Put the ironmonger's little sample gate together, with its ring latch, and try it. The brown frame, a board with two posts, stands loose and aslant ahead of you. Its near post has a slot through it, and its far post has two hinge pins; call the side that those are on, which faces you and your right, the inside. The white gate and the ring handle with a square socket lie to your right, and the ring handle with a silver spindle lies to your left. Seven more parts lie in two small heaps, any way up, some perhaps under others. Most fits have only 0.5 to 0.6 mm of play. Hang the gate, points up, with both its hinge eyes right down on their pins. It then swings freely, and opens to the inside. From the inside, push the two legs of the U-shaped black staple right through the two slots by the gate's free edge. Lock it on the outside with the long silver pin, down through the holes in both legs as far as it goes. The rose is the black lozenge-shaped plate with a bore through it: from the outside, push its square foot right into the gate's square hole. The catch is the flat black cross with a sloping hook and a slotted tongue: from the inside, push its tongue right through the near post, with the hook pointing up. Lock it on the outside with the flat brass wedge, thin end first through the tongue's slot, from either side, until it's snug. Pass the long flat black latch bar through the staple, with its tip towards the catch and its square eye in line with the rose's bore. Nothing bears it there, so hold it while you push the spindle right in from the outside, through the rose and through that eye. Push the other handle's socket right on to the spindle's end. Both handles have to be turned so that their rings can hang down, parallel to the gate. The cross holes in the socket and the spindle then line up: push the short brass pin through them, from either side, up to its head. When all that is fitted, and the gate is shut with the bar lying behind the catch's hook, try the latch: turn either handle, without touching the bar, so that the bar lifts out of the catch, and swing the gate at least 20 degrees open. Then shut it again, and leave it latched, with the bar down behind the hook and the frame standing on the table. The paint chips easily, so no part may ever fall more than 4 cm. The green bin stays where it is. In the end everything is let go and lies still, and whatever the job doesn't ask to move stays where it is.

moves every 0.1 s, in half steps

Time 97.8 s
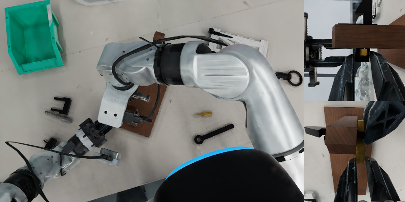C574 R491642295503600497405504530010e529578283 L488642290578498563503600500016e442606232

R492500479494490500491
R494502484491490502491
R497502491489494501491
R498502493489496503491
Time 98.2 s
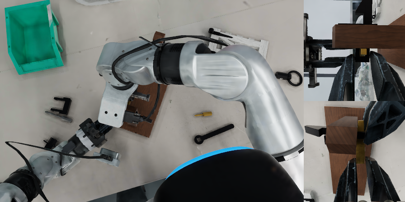C574 R490642295503600496404504527010e529578283 L488642290578498563503600500016e442606232

R498502491491498502491
R498502491
R498502491
R498502491
R498502491
R498502491
R498502491
R497502491
R498502491
